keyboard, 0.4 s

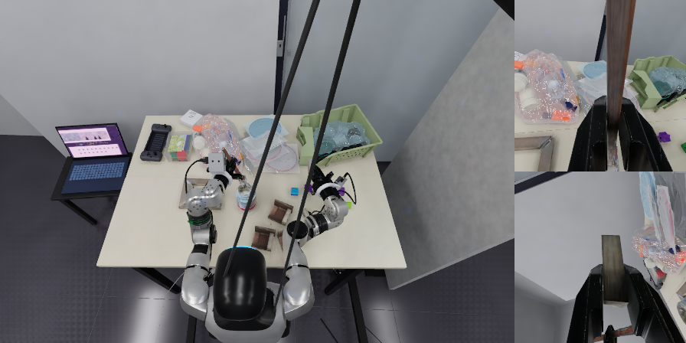R 183 780 526, -34 7 94, -24 96 -16, 17. L -93 720 522, 26 25 93, 95 -25 -20, 7. Camera 1034, -1 84 55, 100 1 0

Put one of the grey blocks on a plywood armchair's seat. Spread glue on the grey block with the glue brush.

R> d31 f13 s10 i1 e6 l9 x17 L> f24 x7
